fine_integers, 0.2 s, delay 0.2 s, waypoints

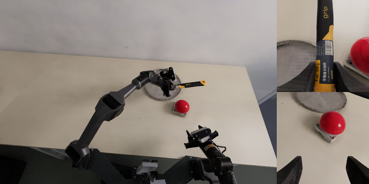R 162 -254 147, 78 22 -59, 40 -90 19, 61. L 432 -154 122, 20 -70 -68, -97 -23 -5, 25. Camera -112 27 959, 50 2 -86, 8 -100 2
16177,-25435,14677,-26885,-7141,-14224,6067,43192,-15439,12249,19607,-15894,9024,2457

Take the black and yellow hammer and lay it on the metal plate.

16143,-25447,14585,-26821,-7189,-14213,6190,44728,-9304,10249,19531,-15932,8778,0
